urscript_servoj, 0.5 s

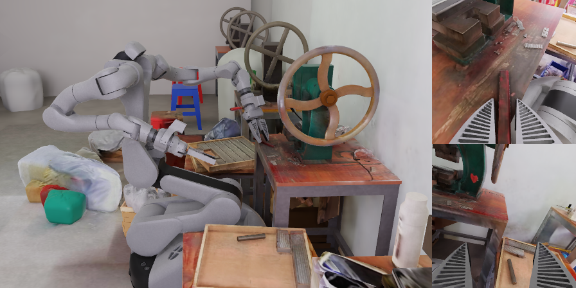R joints -156 6 5 -168 -20 -24 17, 361 -258 293, 93 0 -37, 12 -95 29, 119. L joints 45 65 33 -115 -47 66 -34, 563 183 233, 37 -45 -81, -78 -63 0, 37. Camera 527 -1768 915, -9 93 -34, 99 10 0
servoj([-2.7181, 0.1012, 0.0874, -2.9400, -0.3465, -0.4261, 0.2945]) # right
rq_move(2) # right
servoj([0.7924, 1.1362, 0.5777, -1.9986, -0.8242, 1.1581, -0.5983]) # left
rq_move(177) # left

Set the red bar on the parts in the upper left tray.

rq_move(1) # right
servoj([0.7905, 1.1369, 0.5771, -1.9986, -0.8233, 1.1541, -0.6008]) # left
rq_move(205) # left
